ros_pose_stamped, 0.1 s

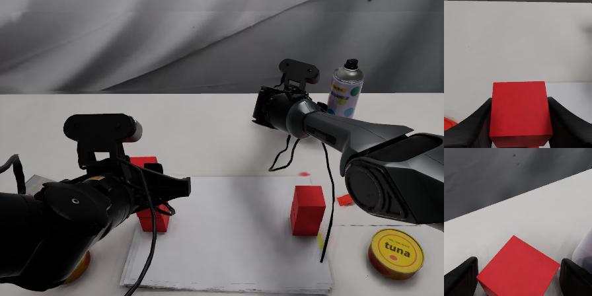R 624 -175 24, 69 -43 -58, -54 -84 -1, 66. L 333 123 135, 82 -3 -57, -2 -100 1, 40. Camera 10 -13 488, 73 4 -69, 1 -100 -4
right_pose: {position: {x: 0.6240, y: -0.1751, z: 0.0244}, orientation: {x: 0.852, y: -0.251, z: 0.442, w: 0.125}}
right_gripper: {position: 0.0655}
left_pose: {position: {x: 0.3329, y: 0.1231, z: 0.1352}, orientation: {x: 0.887, y: -0.008, z: 0.461, w: 0.011}}
left_gripper: {position: 0.0395}

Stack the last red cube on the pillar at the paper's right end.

right_pose: {position: {x: 0.6240, y: -0.1752, z: 0.0244}, orientation: {x: 0.852, y: -0.251, z: 0.442, w: 0.125}}
right_gripper: {position: 0.0619}
left_pose: {position: {x: 0.3330, y: 0.1234, z: 0.1351}, orientation: {x: 0.887, y: -0.008, z: 0.461, w: 0.011}}
left_gripper: {position: 0.0000}
